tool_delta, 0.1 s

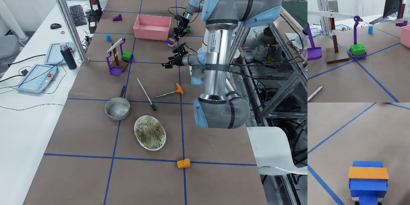R 198 953 1387, -41 79 -45, -60 14 79, 29. L 85 868 992, -69 52 50, 59 0 81, 78. Camera 1015, 0 81 59, 100 0 0

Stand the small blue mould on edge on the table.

R563475514500474545471 L500500500500500500499
